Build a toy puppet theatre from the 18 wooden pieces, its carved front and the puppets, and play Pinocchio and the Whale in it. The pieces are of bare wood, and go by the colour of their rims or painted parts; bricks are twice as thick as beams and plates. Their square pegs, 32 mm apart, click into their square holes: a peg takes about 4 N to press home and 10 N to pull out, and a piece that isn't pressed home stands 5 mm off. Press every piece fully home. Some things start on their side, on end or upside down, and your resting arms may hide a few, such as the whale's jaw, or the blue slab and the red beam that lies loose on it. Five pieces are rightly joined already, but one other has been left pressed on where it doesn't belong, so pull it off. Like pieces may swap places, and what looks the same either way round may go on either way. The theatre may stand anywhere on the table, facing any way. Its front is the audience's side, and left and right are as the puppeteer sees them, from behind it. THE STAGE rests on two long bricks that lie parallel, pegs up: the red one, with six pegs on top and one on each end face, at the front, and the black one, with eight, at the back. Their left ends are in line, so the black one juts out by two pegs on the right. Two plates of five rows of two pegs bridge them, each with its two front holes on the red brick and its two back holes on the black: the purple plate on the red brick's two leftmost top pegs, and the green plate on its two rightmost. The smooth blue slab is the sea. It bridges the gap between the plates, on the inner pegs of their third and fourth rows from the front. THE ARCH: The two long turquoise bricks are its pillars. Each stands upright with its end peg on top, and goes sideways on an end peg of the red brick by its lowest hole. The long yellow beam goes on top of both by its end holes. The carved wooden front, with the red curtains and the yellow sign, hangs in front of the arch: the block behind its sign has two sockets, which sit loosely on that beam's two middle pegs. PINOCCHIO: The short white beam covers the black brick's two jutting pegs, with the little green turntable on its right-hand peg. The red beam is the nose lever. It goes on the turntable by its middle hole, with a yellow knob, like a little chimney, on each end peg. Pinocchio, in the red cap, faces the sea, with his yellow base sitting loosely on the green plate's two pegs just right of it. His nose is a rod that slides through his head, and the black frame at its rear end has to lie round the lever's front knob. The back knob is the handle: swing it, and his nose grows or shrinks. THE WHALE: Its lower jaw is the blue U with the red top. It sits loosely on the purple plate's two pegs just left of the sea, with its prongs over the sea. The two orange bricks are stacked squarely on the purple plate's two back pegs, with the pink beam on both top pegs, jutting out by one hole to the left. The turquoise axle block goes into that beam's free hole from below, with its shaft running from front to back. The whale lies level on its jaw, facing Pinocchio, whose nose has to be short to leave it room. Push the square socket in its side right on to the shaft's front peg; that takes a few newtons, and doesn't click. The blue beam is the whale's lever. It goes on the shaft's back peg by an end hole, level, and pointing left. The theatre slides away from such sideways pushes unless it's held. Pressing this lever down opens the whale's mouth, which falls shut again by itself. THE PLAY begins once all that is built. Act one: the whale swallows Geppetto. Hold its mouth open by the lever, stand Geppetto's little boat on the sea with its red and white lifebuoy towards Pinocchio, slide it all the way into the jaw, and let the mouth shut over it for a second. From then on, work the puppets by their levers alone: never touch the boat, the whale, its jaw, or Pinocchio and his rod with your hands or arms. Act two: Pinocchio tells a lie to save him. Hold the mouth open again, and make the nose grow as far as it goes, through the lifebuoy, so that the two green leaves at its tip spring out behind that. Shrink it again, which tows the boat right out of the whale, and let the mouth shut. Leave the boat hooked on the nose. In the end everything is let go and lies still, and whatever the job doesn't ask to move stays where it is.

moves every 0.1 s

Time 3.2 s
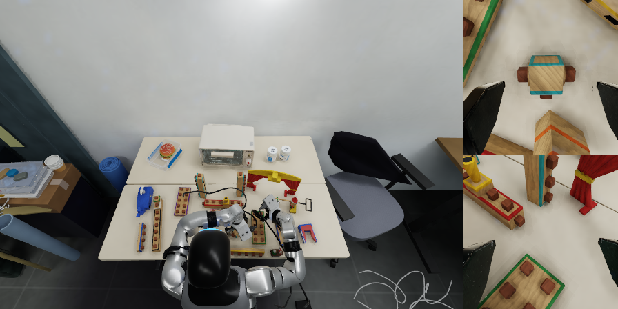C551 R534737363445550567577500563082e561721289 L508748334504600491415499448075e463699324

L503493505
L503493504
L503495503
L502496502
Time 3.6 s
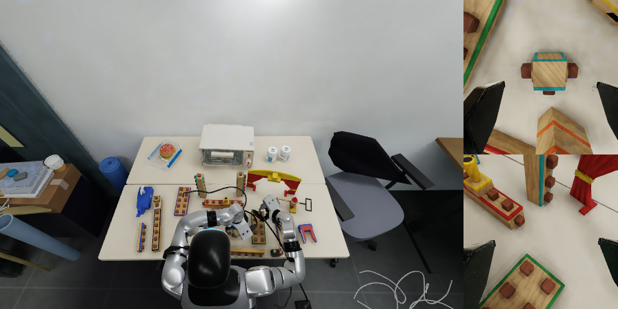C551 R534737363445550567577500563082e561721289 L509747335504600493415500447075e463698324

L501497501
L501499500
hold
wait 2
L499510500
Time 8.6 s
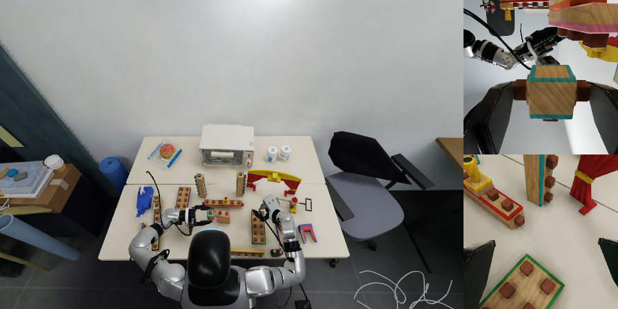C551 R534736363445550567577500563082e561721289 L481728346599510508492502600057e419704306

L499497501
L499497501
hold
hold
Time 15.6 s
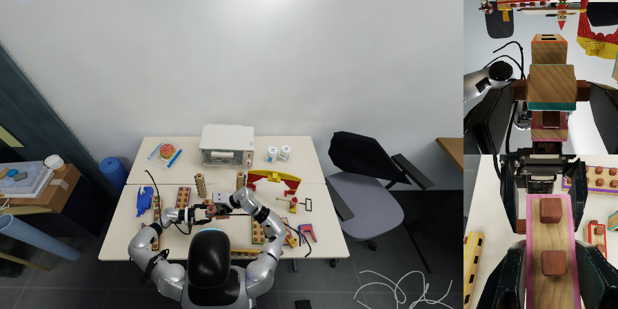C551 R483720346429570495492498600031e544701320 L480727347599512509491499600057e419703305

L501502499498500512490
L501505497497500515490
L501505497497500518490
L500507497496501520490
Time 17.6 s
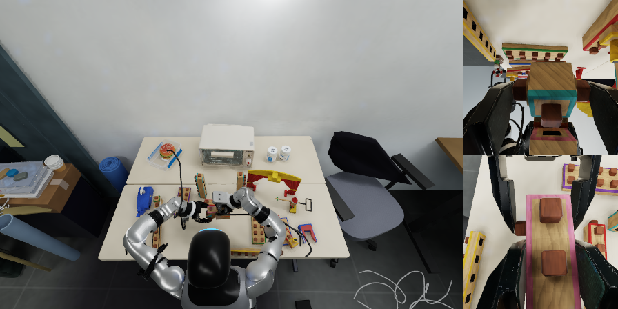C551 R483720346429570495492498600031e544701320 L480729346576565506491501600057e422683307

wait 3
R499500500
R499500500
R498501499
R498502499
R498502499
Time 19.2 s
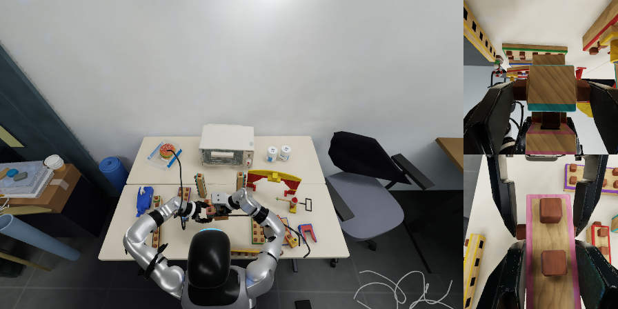C551 R482721346429570495492499600031e543702320 L480729346576565506491501600057e422683307

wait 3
R500501501
R501503501 L500499500
R501503501
R501503500 L500499501
R501502500499500499490 L501498501
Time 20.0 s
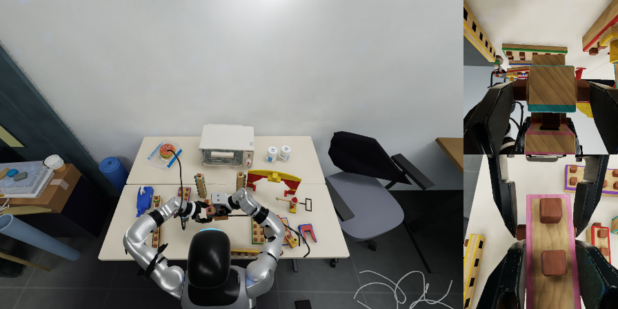C551 R482721346429570495491499600031e543702320 L480729346575565506491501600057e422683307

R501503500 L501497501501500499490
R501505500 L501497501e503492500
R501507499 L501497501e504491500
R501508499498501499490 L502496501501500498490
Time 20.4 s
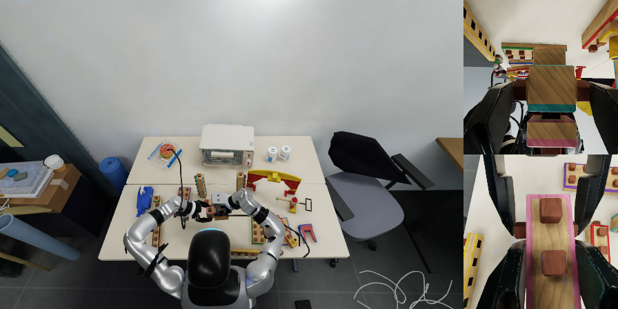C551 R482722346429570495492499600031e543702320 L480728346575565506492500600057e423681307

R501508498 L502498500
R501509498 L502495502502500497490
R502510498497501498490 L503493502503501497490
R502511498497501498490 L503492502503501497490
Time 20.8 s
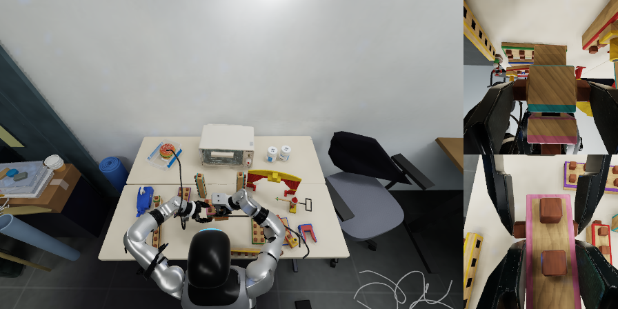C551 R482723346429570495492499600031e543703320 L480728346576565506491501600057e423681307

R502513498497501498490 L503492502503501497490
R502512498497501498490 L503492502503501497490e503494500
R502511497497501498490 L504492502503501497490e503494500
R503510498497501498490 L504491503503501497490
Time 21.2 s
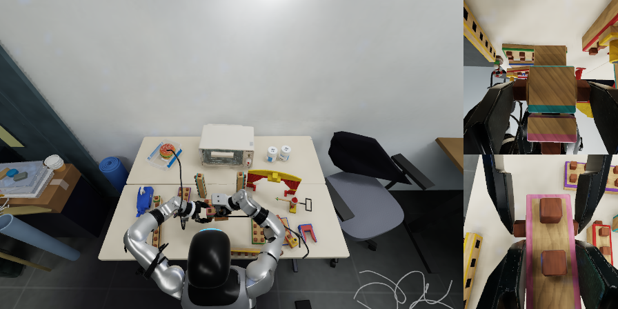C551 R482723346429570495492498600031e543703320 L480729346575566506491501600057e424680307

R503510498497501498490 L504491503503500496490
R503510498496501498490 L504491503503500497490
R503510497496501498490 L505492501502501497490
R503511497496501498490 L504493501502501498490
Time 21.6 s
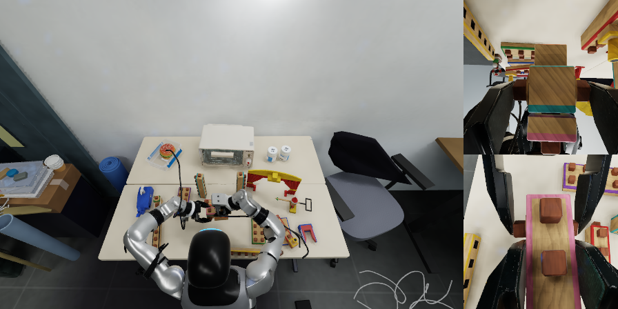C551 R482723346428570496492497600031e543703320 L480728347576565507490501600057e424680307

R503511497496501497490 L504494501
R503511497496501497490 L503495501
R503511497496501497490 L503495501
R502511496496501498490 L503496501
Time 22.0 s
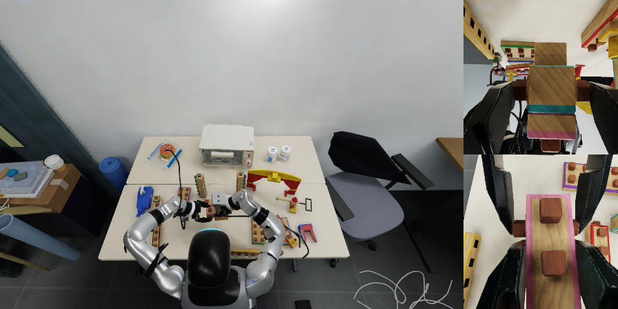C551 R482723346429570496492497600031e543703320 L480728347576564507491500600057e424680307

R502511496496501498490 L503496501
R502511496496501498490 L502496501
R502511496496501498490 L502496501
R501508497497500498490 L501497500
R500505498498500499490 L501498500
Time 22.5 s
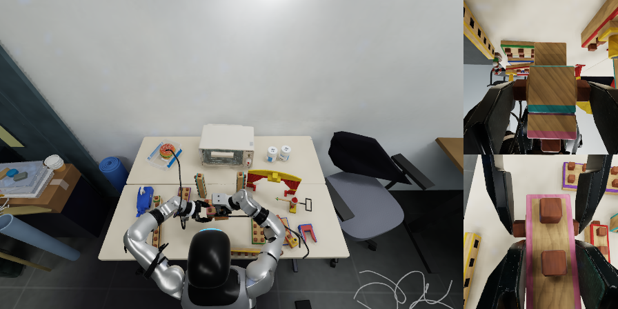C551 R482723346429570496492497600031e544703320 L480728347576564507491500600057e424680307

R500503499499500500490 L501499500500500500490
R499503499 L500500500
R499502499 L499503500
R500502500500500500490 L497506499498499502490
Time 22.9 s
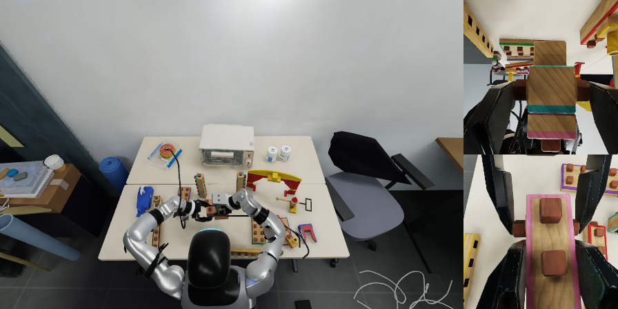C551 R482722347428570497492497600031e544703320 L480727347577563508491499600057e424680307

R499503499 L498506499498499498490
R499503499 L498506498498499495490
R499503499 L498506498498500490490e498506501
R499503499 L499506498499500488490e498509502
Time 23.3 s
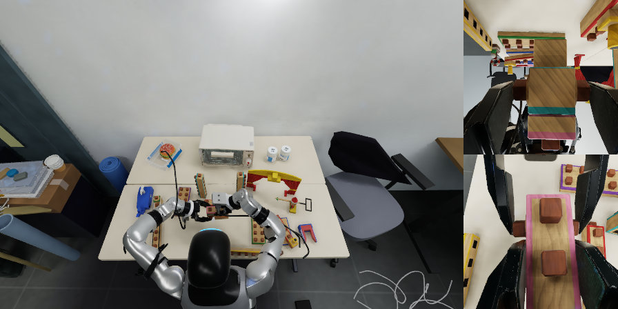C551 R482722347428570497492496600031e544703320 L480726347582556508491498600057e423681307

R499504499 L498506498499500484490
R499504498 L499506497499500483490
R499504498 L499506497499500483490
R499504498 L499506497499500483490
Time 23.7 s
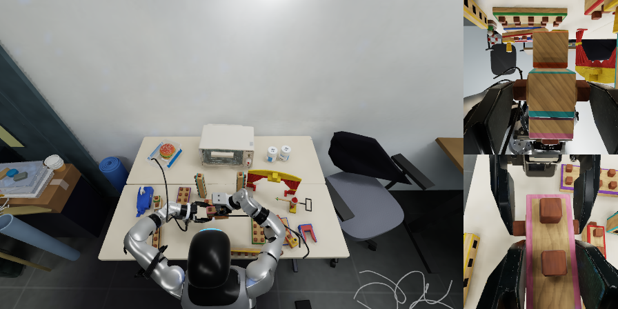C551 R482722347428570497492496600031e544703320 L481726347593536509491498600057e422687308

R499504499 L499506497499500484490
R500504499 L499506498499501485490
R500504499 L500506498498501488490
R500504499 L500506497498501490490
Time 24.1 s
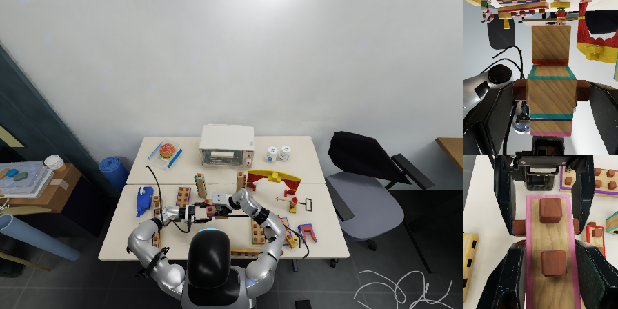C551 R482722347428570498492495600031e544703320 L481726347598517509491497600057e422694309

R500504499 L500506497497500494490
R500504499 L500507497497500495490
R500504498 L500507496497501498490
R500504498 L500508496496501500490
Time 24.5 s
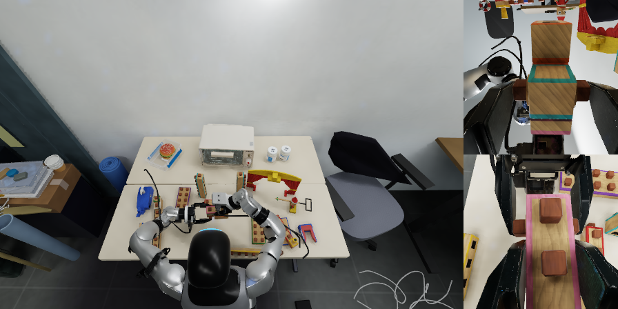C551 R482722347428569498492495600031e544703320 L481725347599510509491496600057e422697310

R500504498 L501508496496501501490
R500505498 L501508496496500502490
R500505498 L500508496496500502490
R500505498 L500508497496500502490
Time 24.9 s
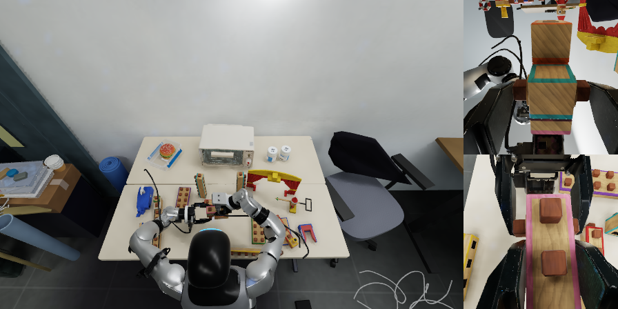C551 R482722347428569498492495600031e544703320 L481725347599509509491497600057e422697310

R500505499 L500508498497500502490
R500505499 L499507498497500502490
R500504499 L499506498
R500502499 L499504499
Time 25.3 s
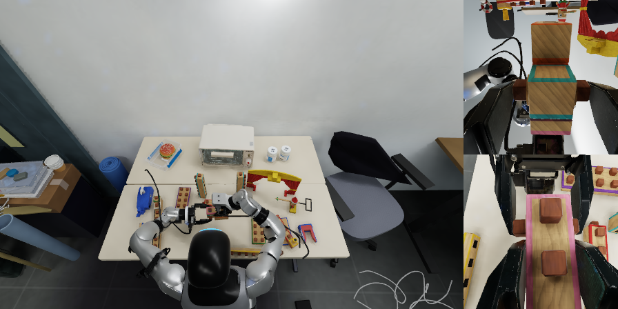C551 R482723346428570497492497600031e544703320 L481726347599511509491498600057e422697310

L499502500
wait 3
R500499501
hold
hold
L500501500500500500518
L500500500500500500518
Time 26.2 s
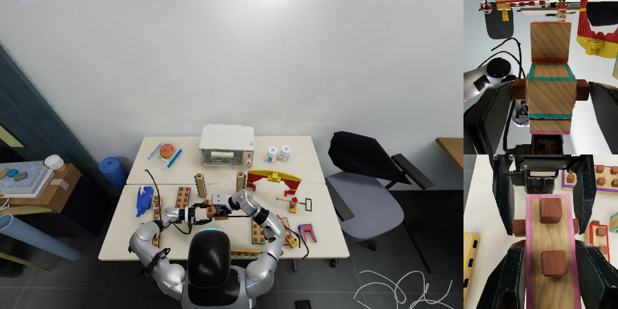C551 R482723346429570497492497600031e543703320 L481727347599511509491499600067e422697310

L500500499500501500513
R500498500 L500501498
hold
hold
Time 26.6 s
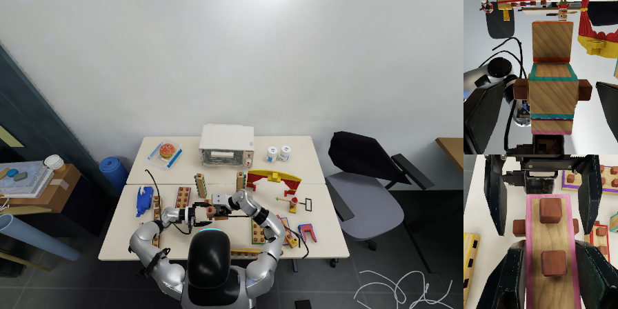C551 R482723346429570497492497600031e543703320 L481727347599511509491499600074e422697309

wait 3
L492499500
L483498499
L477497499
L475497500
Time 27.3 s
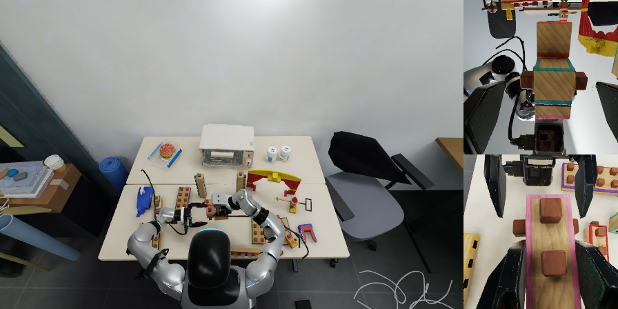C551 R482723346428570497492497600031e543703320 L476726346599511508492499600074e420697308

L478495501498496497500
L480494503495493494500
L482489507489487488500
L484486512485482484500
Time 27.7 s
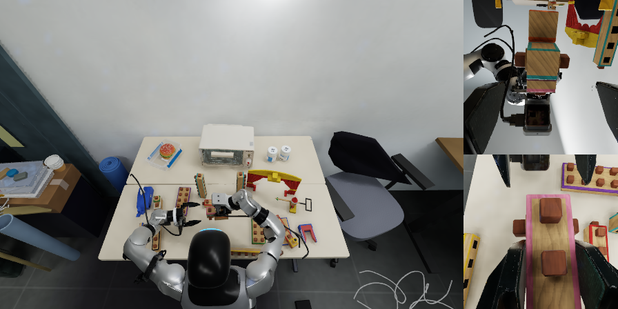C551 R482723346428570497492497600031e543703320 L468724348598503519481507598074e418697304

L485484518481478480460
L486485523478476479460
L486488525475476478460
L486491525473476478464
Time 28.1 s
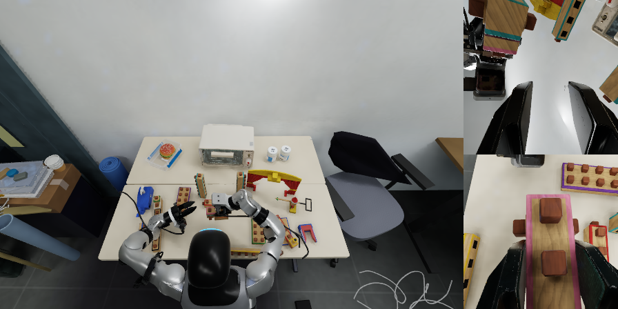C551 R482723346428570497492497600031e544703320 L462718356587488548460538583021e415696300

R509500501 L487496524472478478477
R518500501 L488498523471479478493
R522498504500504501490 L489501521470481478500
R521497506501507502490 L489502519470482478500
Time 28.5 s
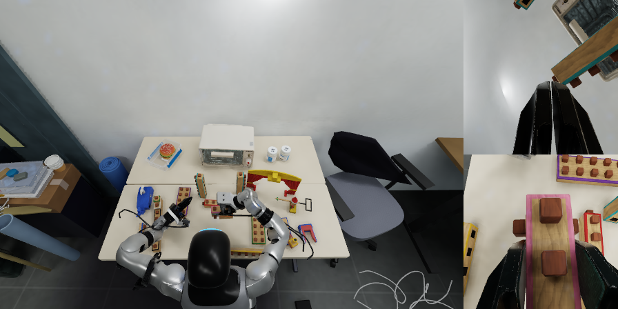C551 R488722348429570500496496600031e547703318 L457718364567488573456573553001e414695298

R523492514501516503490 L491503518470483477500
R528488521501523504490 L492504516470484477500
R535489527500532504490 L494505513470485476500
R542492529498537504490 L496505511470486475500
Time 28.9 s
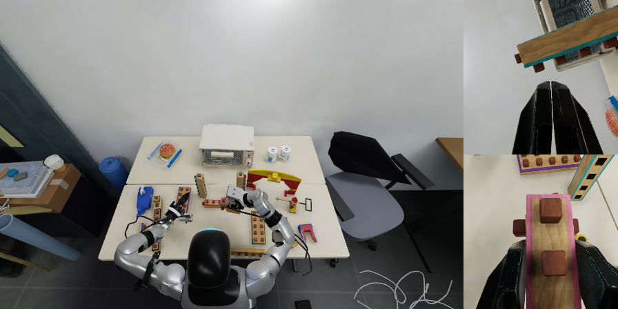C551 R499719356429567523526494596031e552703315 L453720370548501588473595514001e414693297

R546499527494539502490 L498505509470487474500
R549503526492539501490 L500504508470488474500e499499497
R551510524489540499490 L502504506470489474500e499500498
R552515523487540499490 L505504504471490473500
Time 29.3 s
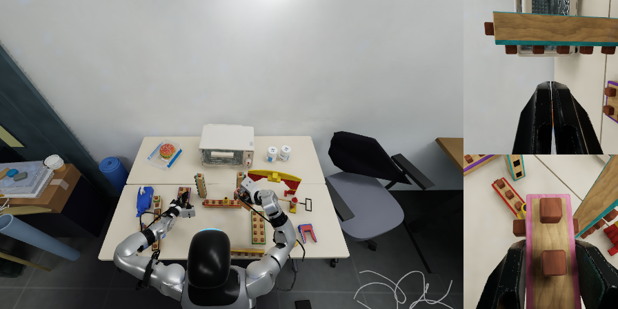C551 R515719366446570546567502574031e553703314 L452723373535521591504597476001e414692297

R551521523487540498490 L508503502471491473500
R552523524489540496490 L510507499471492474500
R551529523491539493490 L512508497470493474500
R548532521493537492490 L512511496470493474500
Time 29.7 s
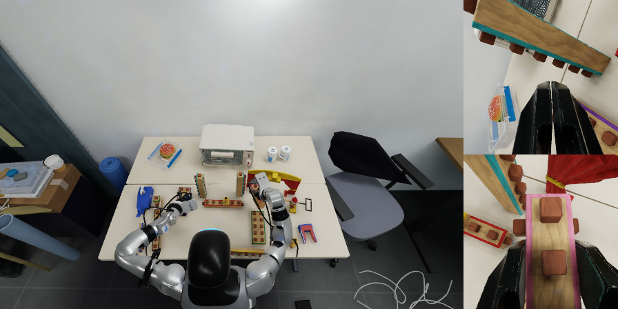C551 R533727376477578558594503533031e550704316 L455727372536542583537576446001e415691298

R542530521500533493490 L513510494469492474500
R540525523506531493490 L513510493469493475500
R533517521511527496490 L514508491471494476500
R524511518513522499490 L513507492474494478500
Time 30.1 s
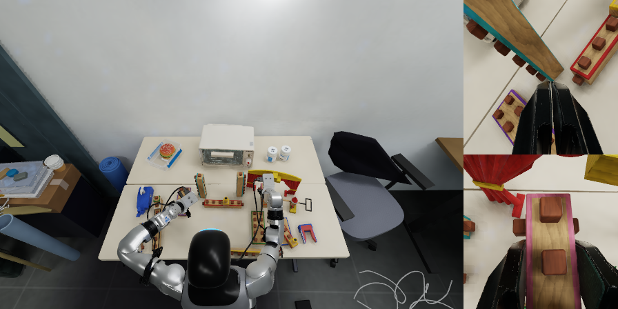C551 R544737383501576565600499499031e544711317 L460732369544559567560537429001e416691301

R515510512511514500490 L512503493478494481500
R508511508507507499490 L510501494481495484500
R504506504504502498490e504505495 L508499496487497488500
R500503502e505501496 L506497498491498491500
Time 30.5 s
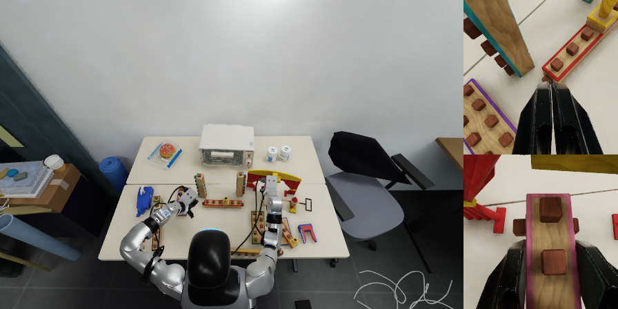C551 R548740385508571570599500488031e543716315 L463735366552565556568509427001e417692303

R497501501 L505495499494498493500
R496501501 L505496499494499494500
L505495501498500496500
L503494502
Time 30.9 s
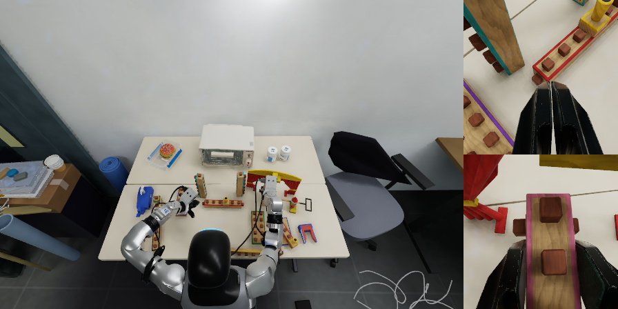C551 R547740385508571570599500489031e544716315 L464735365554566552569499428001e418692304

L502494503
L502494502
L501494502
L501494502
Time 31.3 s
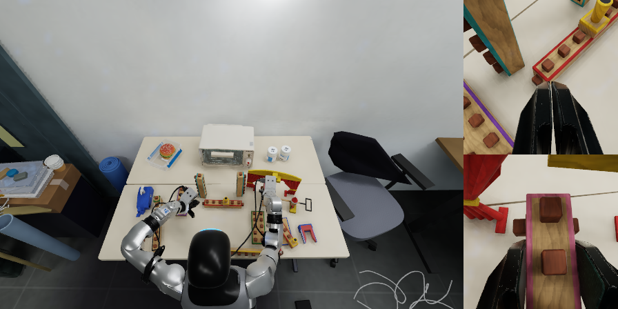C551 R547740385508570571599499490031e544716315 L464735365555565552570499428001e418692304

L501495502
L501496502
L500498501
hold
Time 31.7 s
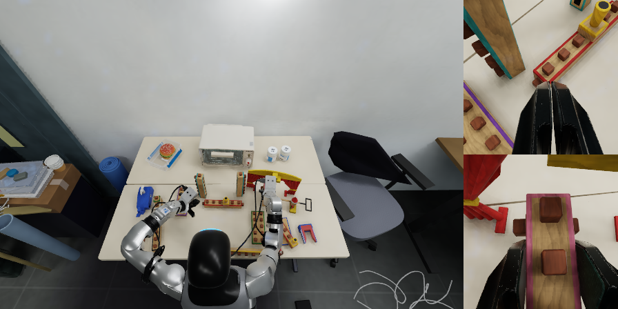C551 R547740385508570571599499490031e544716315 L465734366555564553569500428001e418692304

hold
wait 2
R500503499
R500506499
R499505500
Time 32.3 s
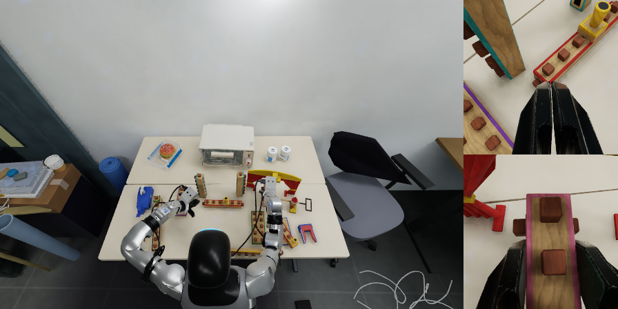C551 R547741385509570570599499489031e544716314 L465734366555564553569500428001e418692304

R498505501
R498506501
R498507500
R497507500
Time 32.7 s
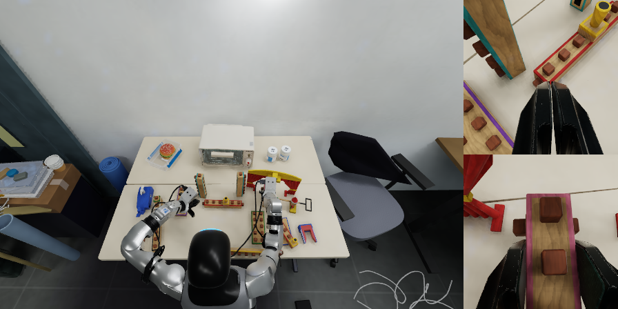C551 R547743385509570571599499489031e544717314 L464734366555564553569500428001e418692304

R497505500
R498503500
R498502500
R498502500
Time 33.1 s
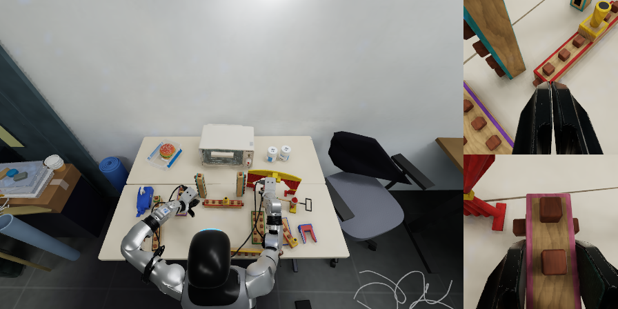C551 R547743385508570571599499489031e544717314 L464734366555564553569500428001e418692304

hold
hold
hold
hold
R500500500500500500518 L504491504502500499500
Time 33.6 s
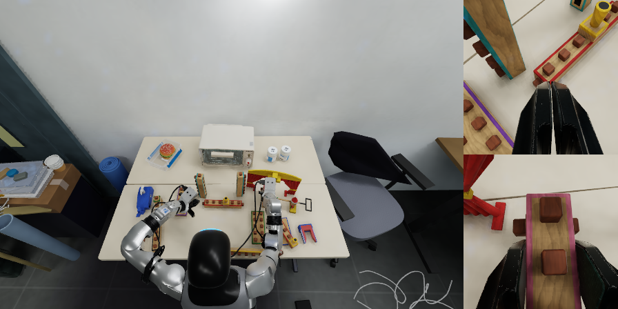C551 R547744385508570571599499489033e544717314 L465734366555564553569500428001e418691304

R500500499500500500518 L508482507506501498500
R500500499500500500513 L521474511508502497500
L532472512509503496500
R500494495 L540492509504502497500
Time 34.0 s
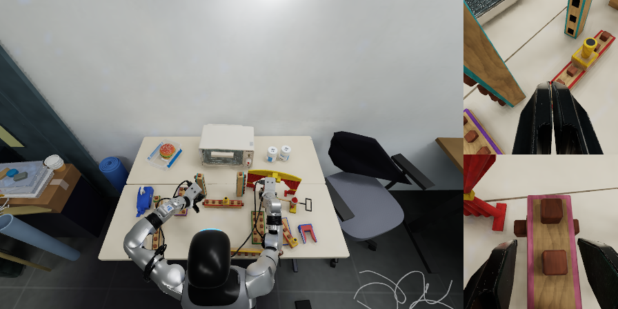C551 R547743385508570571599499489048e544717314 L473726370559557557567506426001e420691307

R499487491 L538515507498499499500
R499482488 L530529504493497501500
R498481486 L518534502492495502500
R497482489504496498500 L508531500492495503500
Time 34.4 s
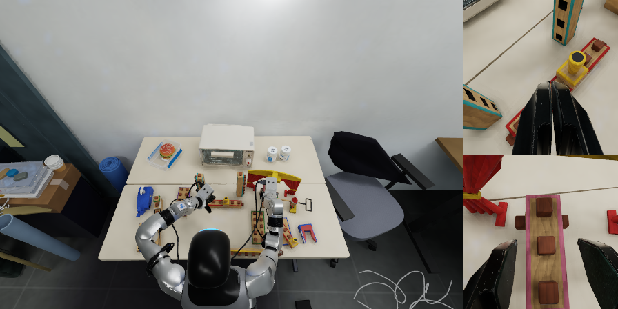C551 R547737382509570571599498489048e545718313 L484734371558560555568502426001e427695314

R496481493508493495500 L506527499493497502500
R486476495516486495485 L502516499496498502500
R475471495520481496485e521507477 L499509499497498501500
R453472494520473503492e519506478 L499504499
